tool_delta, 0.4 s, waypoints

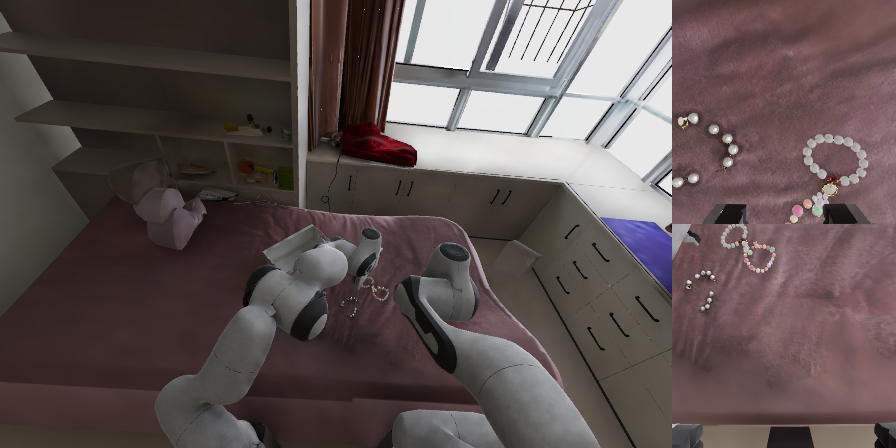R 291 792 436, -2 100 4, 100 2 -5, 78. L 150 1018 694, 1 100 1, 52 -1 86, 36. Camera 1148, 2 71 71, 100 -3 0

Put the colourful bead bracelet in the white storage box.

L425502530499499489500
